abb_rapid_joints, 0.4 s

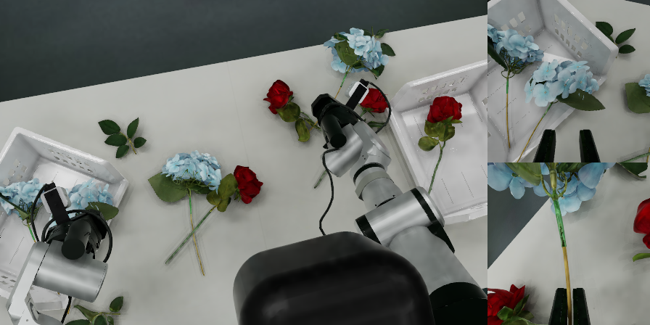R joints -59 -17 4 -17 16 11 -7, 556 -287 49, 72 -13 -69, -56 -70 -45, 3. L joints -13 54 -8 -121 27 74 42, 360 338 201, 49 11 -87, 22 -98 0, 21. Camera 138 42 1158, 28 -7 -96, -24 -97 0
T_ROB_R: MoveAbsJ [-58.7,-17.3,4.3,-17.4,16.1,10.8,-6.7], vmax, fine, tool0;
T_ROB_R: g_MoveTo 3.1;
T_ROB_L: MoveAbsJ [-13.1,53.6,-8.4,-121.4,27.0,74.5,41.5], vmax, fine, tool0;
T_ROB_L: g_MoveTo 21.4;

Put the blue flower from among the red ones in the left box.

T_ROB_R: MoveAbsJ [-42.7,-22.3,7.8,-57.7,8.2,33.1,-14.0], vmax, fine, tool0;
T_ROB_R: g_MoveTo 0.0;
T_ROB_L: g_MoveTo 21.8;
